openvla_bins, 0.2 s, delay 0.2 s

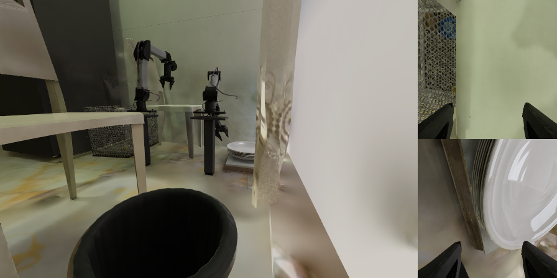R 121 -11 1296, 46 89 -9, 80 -45 -39, 54. L -366 -450 1449, -17 82 54, 97 23 -5, 59. Camera 456, 0 -97 -23

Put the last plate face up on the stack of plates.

done
